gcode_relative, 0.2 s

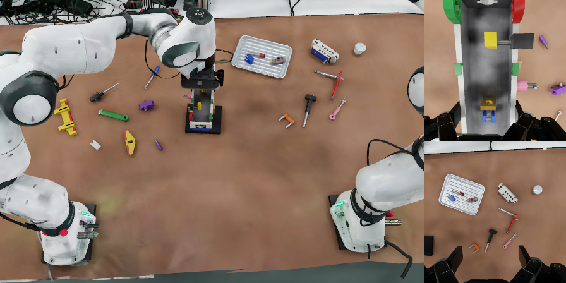R 592 -483 469, 8 3 -100, 0 -100 -3, 87. L 406 21 242, 2 -1 -100, 8 100 -1, 77. Camera -271 20 1221, 43 -2 -90, -4 -100 0

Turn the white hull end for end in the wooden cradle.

T2 G91 G1 X0.0 Y0.0 Z0.0 A0.0 B0.0 C0.0 S37.6
